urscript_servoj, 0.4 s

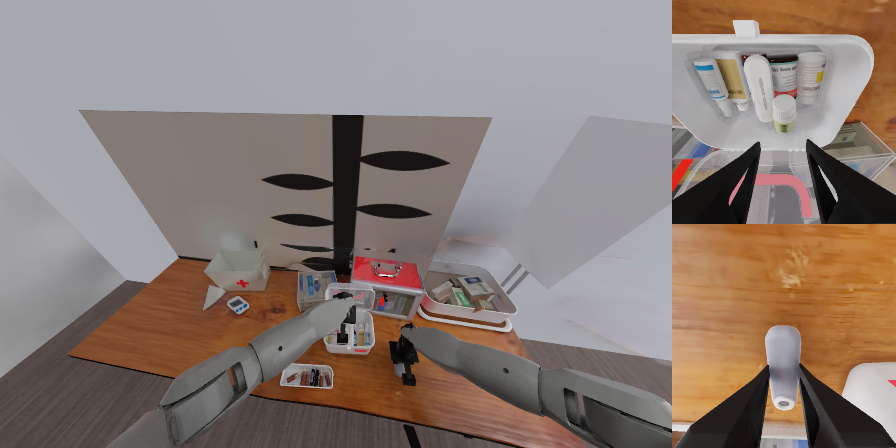R joints -38 -42 82 79 61 32 49, 464 -205 54, 0 0 -100, 8 100 0, 34. L joints 37 23 -67 -74 -78 -36 58, 591 29 145, 26 -1 -97, 5 100 0, 54. Torso joints -150. Base. Camera 151 59 975, 81 0 -58, 1 -100 0
servoj([-0.6548, -0.7303, 1.4390, 1.3776, 1.0687, 0.5584, 0.8585]) # right
rq_move(160) # right
servoj([0.6408, 0.3979, -1.1715, -1.2990, -1.3662, -0.6336, 1.0138]) # left
rq_move(101) # left
set_torso([-0.150])
set_base([0.000, 0.000, 0.0000])

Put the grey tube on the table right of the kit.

servoj([-0.6478, -0.7118, 1.4437, 1.3378, 1.0900, 0.5577, 0.8312]) # right
rq_move(255) # right
servoj([0.6504, 0.3615, -1.1822, -1.1814, -1.4074, -0.6172, 0.9299]) # left
rq_move(98) # left
set_base([0.000, 0.000, 0.0007])
